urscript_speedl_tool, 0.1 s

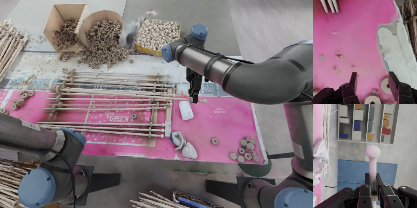R 152 579 295, -7 0 -100, 12 -99 -1, 10. L -840 670 214, 18 98 -4, -37 3 -93, 48. Camera 748, -3 90 43, 100 4 0

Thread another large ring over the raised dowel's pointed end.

speedl(in_tool([0.000, 0.000, 0.000, 0.00, 0.00, 0.00]), a=5) # right
rq_move(255) # right
speedl(in_tool([-0.082, 0.084, 0.054, -0.07, -0.42, 0.12]), a=5) # left
rq_move(114) # left
